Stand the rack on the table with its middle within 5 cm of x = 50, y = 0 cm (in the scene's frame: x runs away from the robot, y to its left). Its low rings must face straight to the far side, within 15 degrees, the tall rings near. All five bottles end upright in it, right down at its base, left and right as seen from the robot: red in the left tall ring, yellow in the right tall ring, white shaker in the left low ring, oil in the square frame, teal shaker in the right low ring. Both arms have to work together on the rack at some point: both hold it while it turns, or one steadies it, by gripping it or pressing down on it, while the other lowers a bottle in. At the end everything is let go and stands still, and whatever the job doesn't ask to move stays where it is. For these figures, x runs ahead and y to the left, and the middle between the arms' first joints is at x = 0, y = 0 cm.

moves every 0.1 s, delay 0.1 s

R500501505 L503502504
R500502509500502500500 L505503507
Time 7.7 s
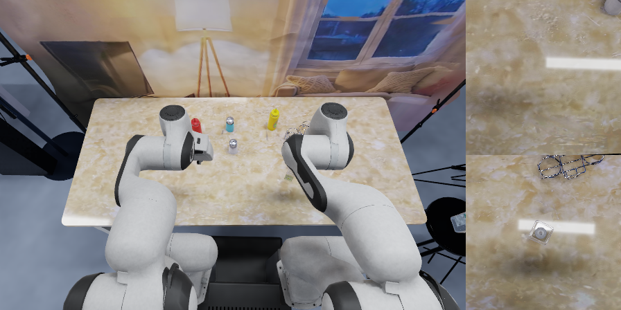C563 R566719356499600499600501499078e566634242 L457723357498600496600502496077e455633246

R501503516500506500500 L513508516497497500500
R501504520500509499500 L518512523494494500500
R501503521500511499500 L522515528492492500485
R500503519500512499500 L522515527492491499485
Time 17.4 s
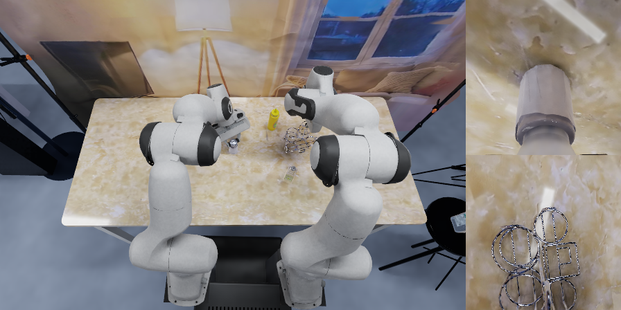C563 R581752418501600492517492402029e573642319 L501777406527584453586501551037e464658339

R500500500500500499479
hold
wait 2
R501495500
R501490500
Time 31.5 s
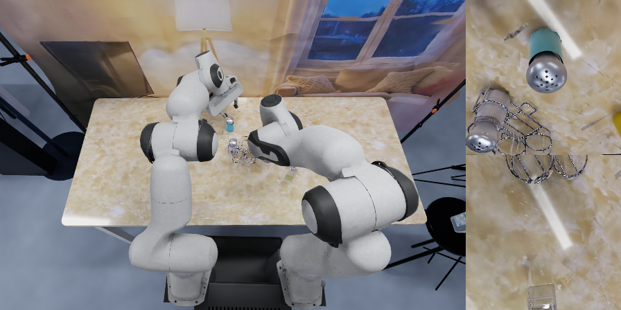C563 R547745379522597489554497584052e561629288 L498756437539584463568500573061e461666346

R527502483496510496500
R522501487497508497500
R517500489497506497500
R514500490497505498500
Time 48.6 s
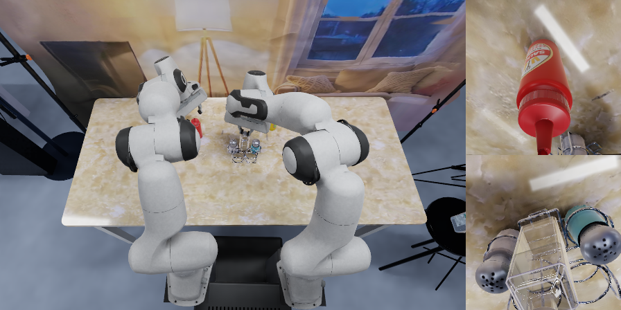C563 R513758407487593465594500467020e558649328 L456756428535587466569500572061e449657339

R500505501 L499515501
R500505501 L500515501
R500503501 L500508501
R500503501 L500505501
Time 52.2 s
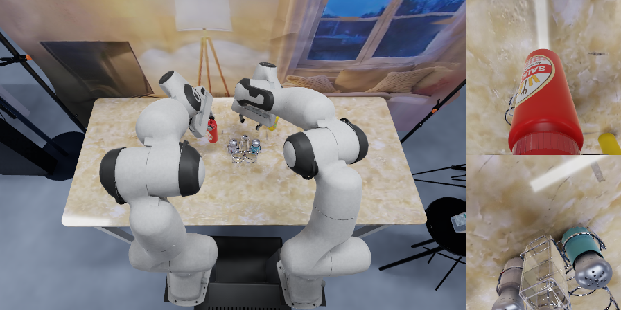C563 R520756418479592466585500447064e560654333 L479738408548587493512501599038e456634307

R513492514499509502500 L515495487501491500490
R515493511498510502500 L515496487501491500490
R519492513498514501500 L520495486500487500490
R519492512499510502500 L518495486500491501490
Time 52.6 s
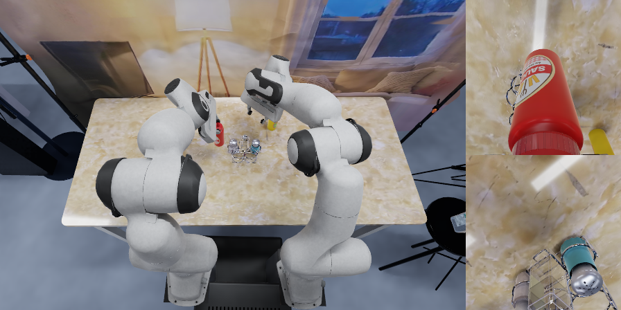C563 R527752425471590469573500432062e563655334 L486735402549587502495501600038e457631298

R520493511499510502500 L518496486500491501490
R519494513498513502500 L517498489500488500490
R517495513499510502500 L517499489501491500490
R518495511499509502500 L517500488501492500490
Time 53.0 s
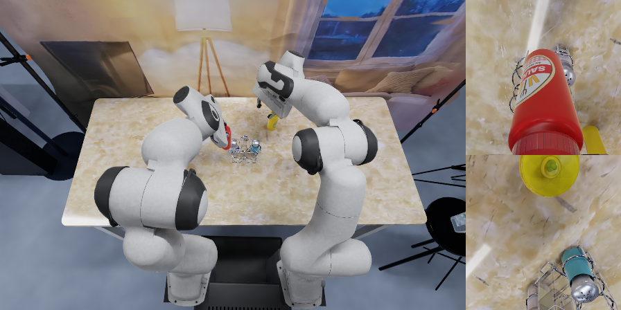C563 R536749431464589473561500420062e567655335 L494734397548587509481500598038e459629292

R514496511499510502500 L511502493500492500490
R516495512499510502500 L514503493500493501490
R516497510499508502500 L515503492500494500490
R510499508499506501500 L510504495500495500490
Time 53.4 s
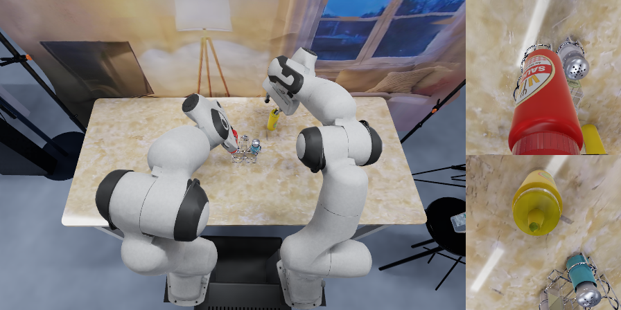C563 R544747435459588477549500413062e570657335 L500734394546587514470500595038e460628288

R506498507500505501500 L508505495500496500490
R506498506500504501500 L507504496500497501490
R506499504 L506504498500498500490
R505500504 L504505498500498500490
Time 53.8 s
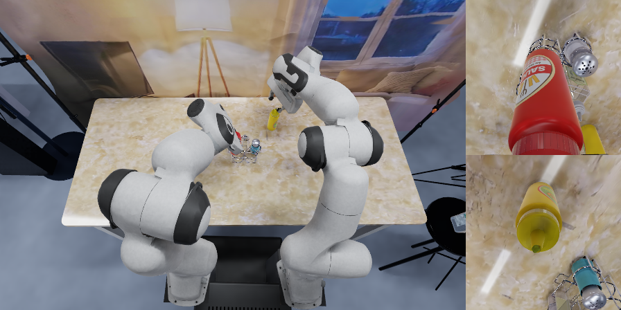C563 R547746438457588479543500410062e571658336 L503736392546587516465501594038e461628288

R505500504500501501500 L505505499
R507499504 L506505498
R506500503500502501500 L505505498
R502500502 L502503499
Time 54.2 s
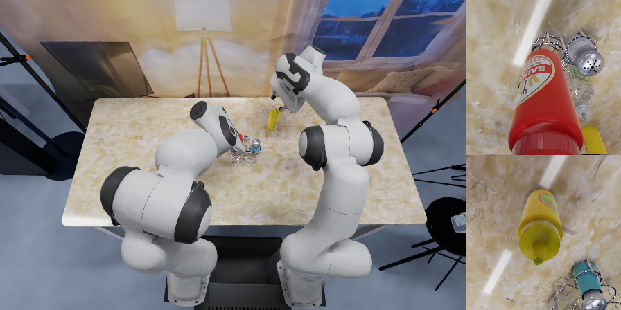C563 R549746439456588480542500409062e572659337 L505737391546587517464501593038e461629289

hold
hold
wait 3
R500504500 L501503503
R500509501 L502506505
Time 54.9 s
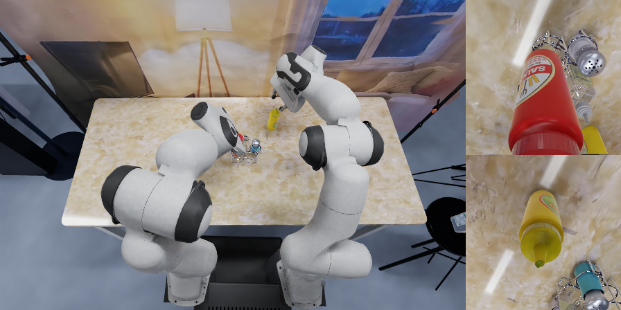C563 R549747440456587480541501409062e572659337 L505738391545587517464501593038e462629290

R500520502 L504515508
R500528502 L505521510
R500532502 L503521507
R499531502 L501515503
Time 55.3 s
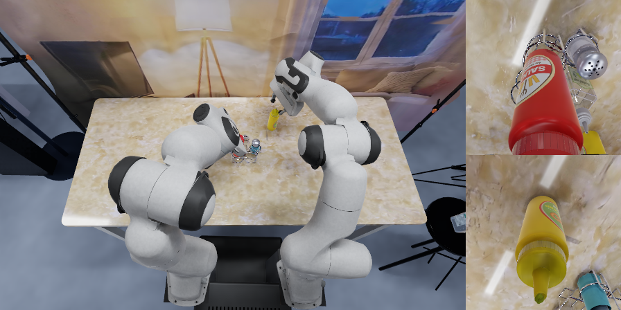C563 R550756440456587480541500409062e572662340 L506745394545588517464501593038e463630296

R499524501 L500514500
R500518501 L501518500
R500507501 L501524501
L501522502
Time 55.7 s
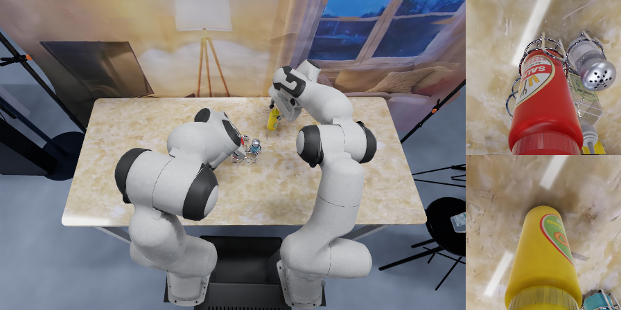C563 R550765440456587480541500409062e572667343 L506752394545588517464501593038e465632302

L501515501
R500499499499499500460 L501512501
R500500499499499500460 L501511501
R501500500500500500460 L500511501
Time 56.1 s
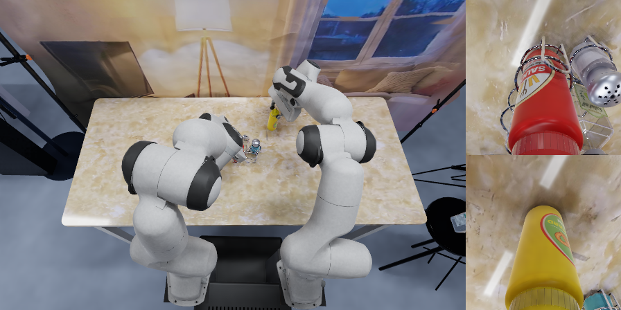C563 R549765440455587480541500409042e572667343 L506758394545587517464501593038e466634307

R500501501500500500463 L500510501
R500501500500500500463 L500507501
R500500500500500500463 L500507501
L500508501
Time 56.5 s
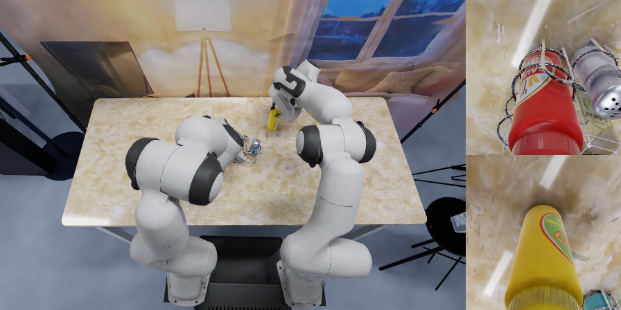C563 R550765441455587480541500409037e572667343 L506762394545587517464501593038e467636310

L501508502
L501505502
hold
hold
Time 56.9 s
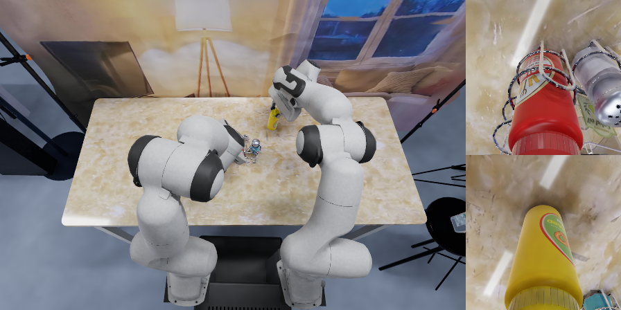C563 R550765441455587480541500409037e572667343 L507764394545587517464500593038e467637312

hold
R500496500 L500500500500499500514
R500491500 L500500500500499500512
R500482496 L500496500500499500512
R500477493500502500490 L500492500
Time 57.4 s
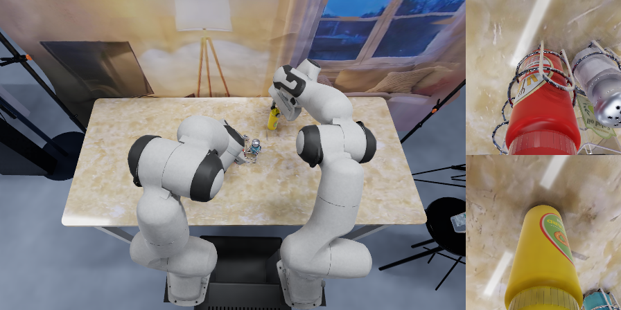C563 R550764441456587480542500409037e572667343 L507764394545587518463500593044e467637312

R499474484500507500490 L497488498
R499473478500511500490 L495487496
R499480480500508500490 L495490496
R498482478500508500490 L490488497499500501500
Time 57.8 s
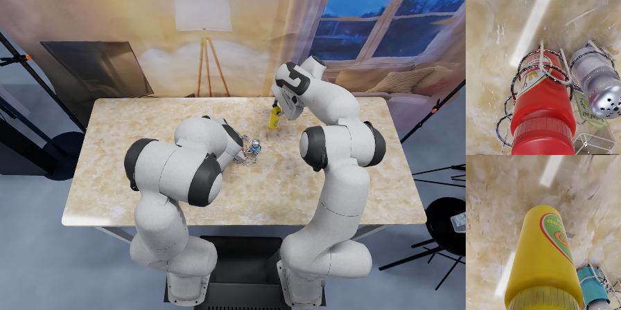C563 R549753435454587484532500405037e572656334 L505760394545587518463500593049e466635308

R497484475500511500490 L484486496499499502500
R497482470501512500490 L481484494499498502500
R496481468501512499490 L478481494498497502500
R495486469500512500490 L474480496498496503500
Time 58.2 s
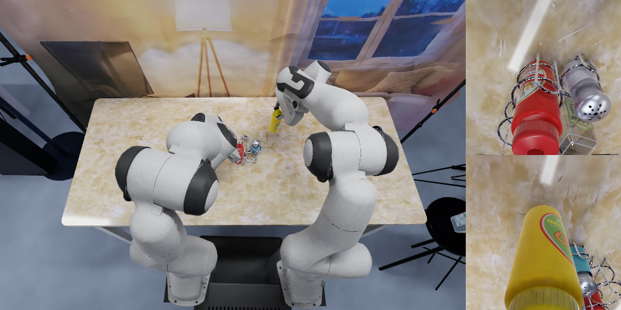C563 R548745425452587491517500402037e570645323 L499755393543589518461500592049e464632302

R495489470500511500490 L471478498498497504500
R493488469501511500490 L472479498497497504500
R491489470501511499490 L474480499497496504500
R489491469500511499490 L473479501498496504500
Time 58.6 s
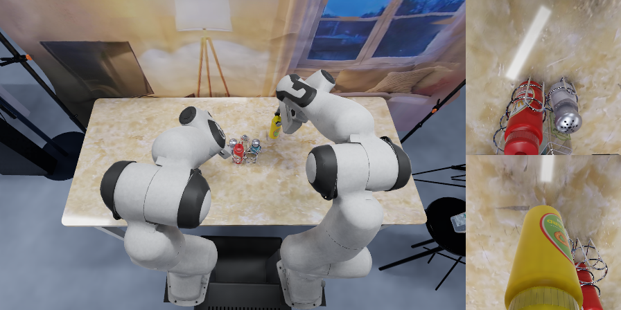C563 R546740413451587500501500400037e568636309 L488746393537591518457500590049e460629294

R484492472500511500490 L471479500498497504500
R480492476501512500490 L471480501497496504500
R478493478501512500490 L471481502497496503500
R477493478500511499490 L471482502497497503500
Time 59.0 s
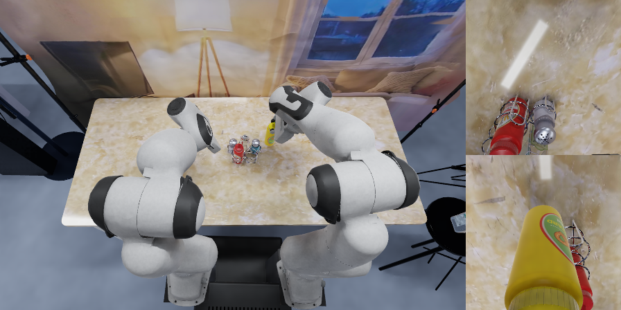C563 R539737402452587508484500401037e565631297 L475738394530594517452500588049e457628287

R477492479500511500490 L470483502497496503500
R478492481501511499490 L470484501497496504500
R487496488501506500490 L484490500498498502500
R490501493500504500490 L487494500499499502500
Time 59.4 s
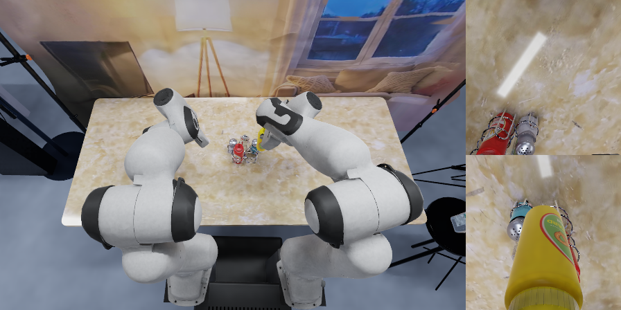C563 R530734394454587515469500405037e562629287 L463732395525595516448500585049e456628284

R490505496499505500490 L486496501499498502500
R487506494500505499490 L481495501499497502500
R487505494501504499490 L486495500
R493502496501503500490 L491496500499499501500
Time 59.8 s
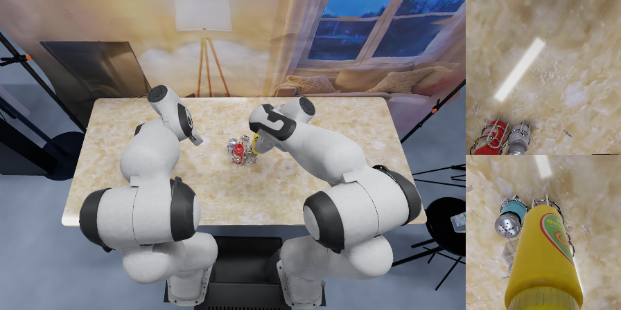C563 R525736392455588517463500407037e561629286 L457731396523596515446500584049e455628283

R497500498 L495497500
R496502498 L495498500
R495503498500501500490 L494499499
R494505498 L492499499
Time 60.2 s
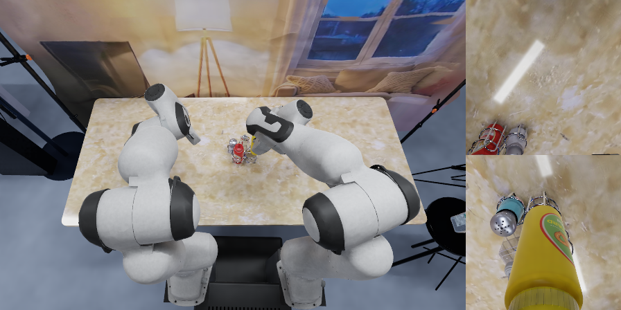C563 R524736391455588519462500408037e561629286 L455730396522596515445500584049e455628283

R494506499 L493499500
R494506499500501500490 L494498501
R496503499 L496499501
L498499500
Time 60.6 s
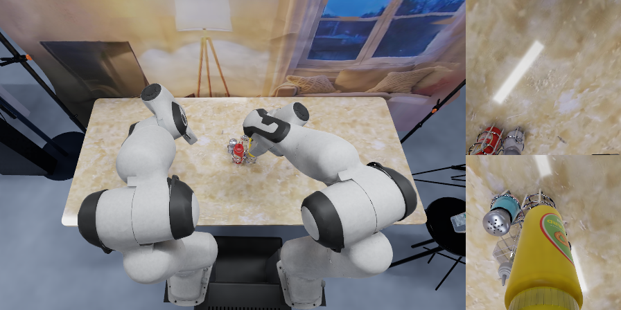C563 R521739391456588519461500408037e560629287 L452730396522596515445500584049e455628284

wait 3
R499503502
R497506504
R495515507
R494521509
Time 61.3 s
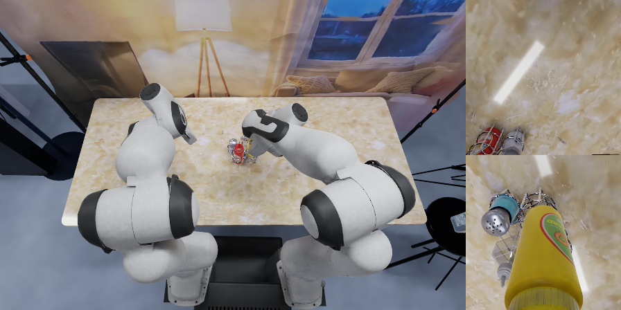C563 R521740392456588519460500408037e560629289 L452730397522596515445500584049e455628284

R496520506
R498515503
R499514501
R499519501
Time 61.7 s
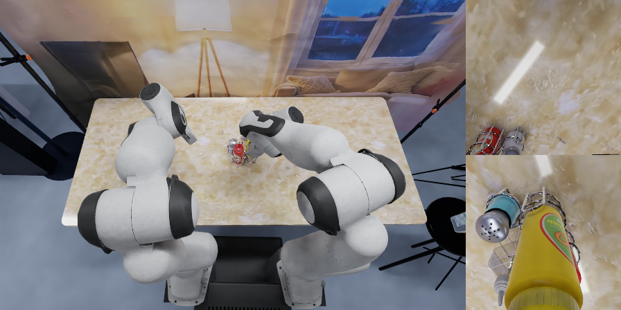C563 R520748393456588519460500408037e559631297 L452729396522596515445500584049e454628284

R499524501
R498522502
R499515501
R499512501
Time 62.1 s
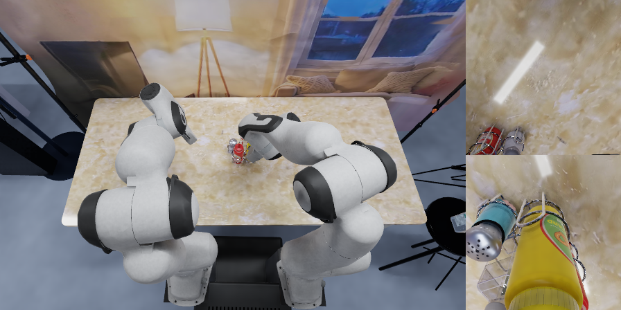C563 R520756393456588519460500408037e559634303 L452729396522596515445500584049e454628284

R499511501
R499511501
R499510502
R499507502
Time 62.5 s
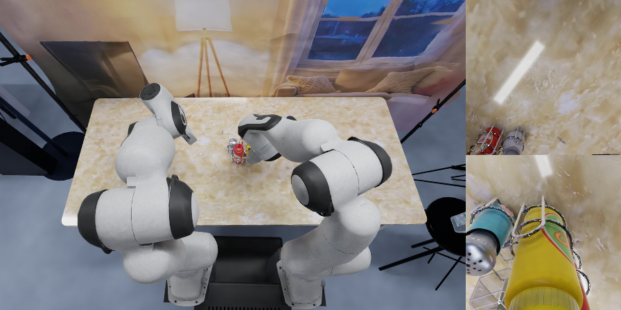C563 R520761393456588519460500408037e558635307 L452729396522597514445500584049e454628284

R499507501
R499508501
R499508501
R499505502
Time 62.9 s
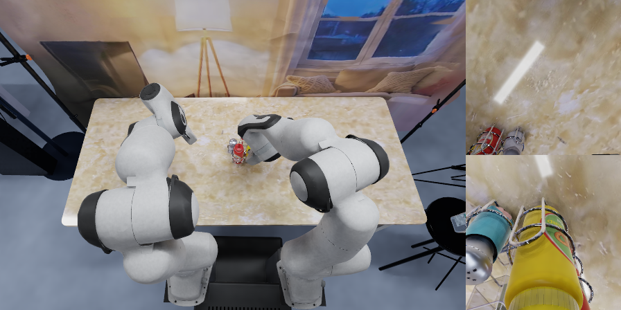C563 R520763393456588519460500408037e558636309 L452729396522597514445500584049e454628284

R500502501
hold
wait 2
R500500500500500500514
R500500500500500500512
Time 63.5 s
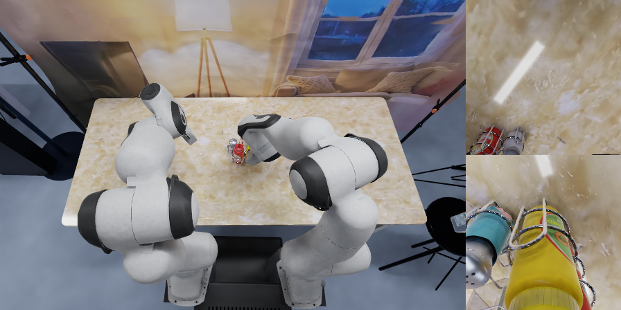C563 R520764393456588519460500408037e558637310 L452729396522597514445500584049e454628284

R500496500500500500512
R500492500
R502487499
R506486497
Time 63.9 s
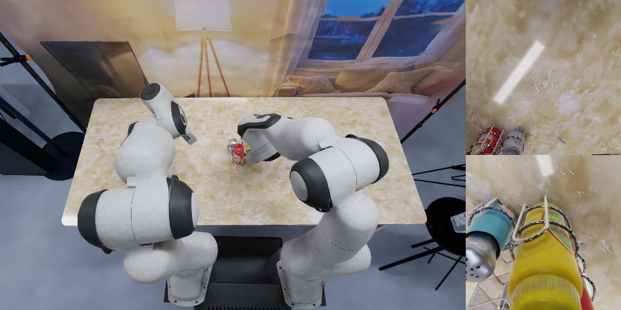C563 R519763394456587520460500408049e558636309 L452729396522597514445500584049e454628284

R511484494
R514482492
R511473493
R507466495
